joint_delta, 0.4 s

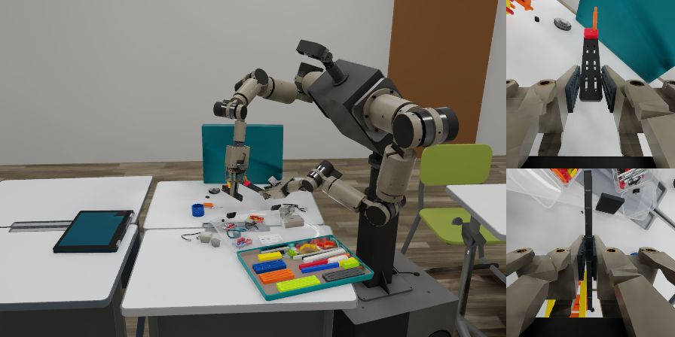R joints -122 -106 -51 46 -36 58 -61, 465 -70 89, 15 12 -98, 96 22 18, 6. L joints -128 -106 151 -95 -15 45 1, 325 -104 62, 19 -90 -40, -85 -35 38, 23. Camera 993 1618 833, -32 -88 -34, -94 34 0

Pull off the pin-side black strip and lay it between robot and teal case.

R480513513506466508548494 L488476523553550485530477
